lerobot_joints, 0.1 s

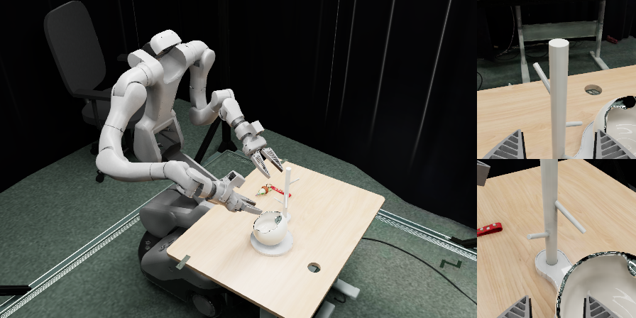R joints -60 -50 -9 -107 17 -40 59, 550 -157 125, 37 67 -64, 88 -48 0, 43. L joints 76 -3 28 -144 0 78 12, 539 -4 201, 84 -25 -49, -29 -96 0, 60. Camera 1233 -1289 1257, -46 68 -56, 83 56 0
{"right_j1.pos": -59.5, "right_j2.pos": -49.6, "right_j3.pos": -9.0, "right_j4.pos": -106.7, "right_j5.pos": 17.4, "right_j6.pos": -40.4, "right_j7.pos": 59.1, "right_grip.pos": 36, "left_j1.pos": 76.5, "left_j2.pos": -3.2, "left_j3.pos": 27.7, "left_j4.pos": -144.3, "left_j5.pos": -0.5, "left_j6.pos": 78.4, "left_j7.pos": 12.3, "left_grip.pos": 50}

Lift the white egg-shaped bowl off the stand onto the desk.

{"right_j1.pos": -59.1, "right_j2.pos": -46.0, "right_j3.pos": -12.2, "right_j4.pos": -103.6, "right_j5.pos": 15.2, "right_j6.pos": -38.3, "right_j7.pos": 55.9, "right_grip.pos": 36, "left_j1.pos": 76.4, "left_j2.pos": -3.2, "left_j3.pos": 27.7, "left_j4.pos": -144.3, "left_j5.pos": -0.5, "left_j6.pos": 78.4, "left_j7.pos": 12.4, "left_grip.pos": 50}
